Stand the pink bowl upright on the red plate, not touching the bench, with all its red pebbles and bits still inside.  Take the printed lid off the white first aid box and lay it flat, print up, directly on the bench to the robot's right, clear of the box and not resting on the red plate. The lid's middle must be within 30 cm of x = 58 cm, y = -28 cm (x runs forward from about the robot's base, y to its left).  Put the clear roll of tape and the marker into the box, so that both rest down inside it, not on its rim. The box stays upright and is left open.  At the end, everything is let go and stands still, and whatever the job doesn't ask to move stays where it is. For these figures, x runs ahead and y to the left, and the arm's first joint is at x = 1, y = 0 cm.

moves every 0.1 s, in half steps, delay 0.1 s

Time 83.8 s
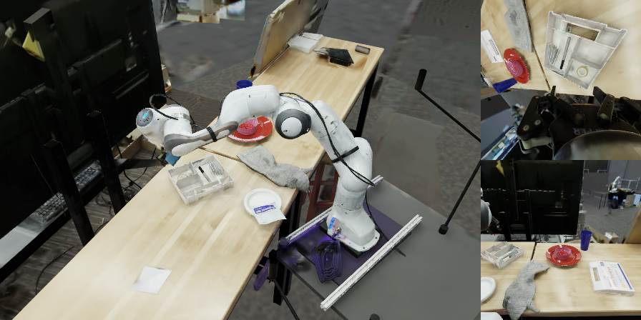C540 R433771575521587545437547439089e538702546

hold
hold
hold
hold
hold
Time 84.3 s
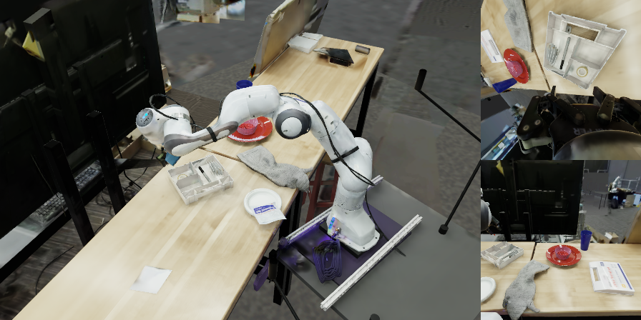C540 R433771574521587545437547439089e538702546

hold
hold
hold
hold
hold
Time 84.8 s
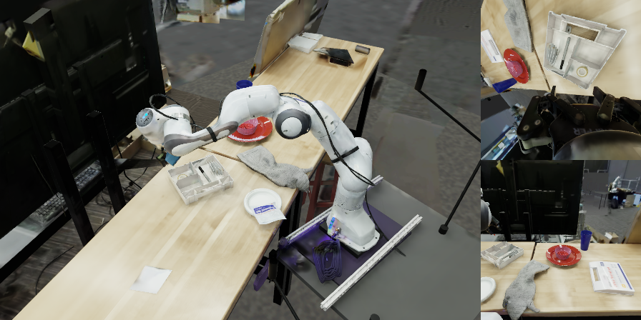C540 R433771574521587545437547439089e538702546

done
